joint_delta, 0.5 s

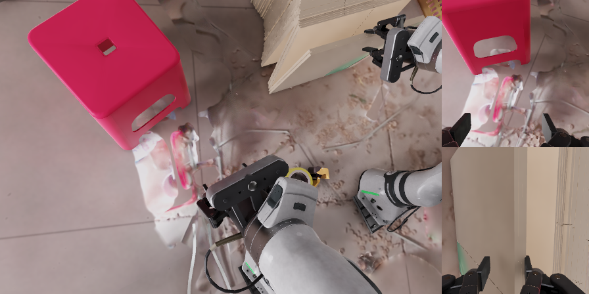R joints 57 -47 -56 -154 -78 138 -28, 494 -253 309, 58 -8 -81, 80 -9 59, 47. L joints 8 -63 4 -162 -2 127 12, 350 319 402, 48 0 -88, -1 -100 0, 89. Camera 403 399 921, 1 -19 -98, -45 -88 17

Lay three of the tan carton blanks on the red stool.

R450419555436527449486511
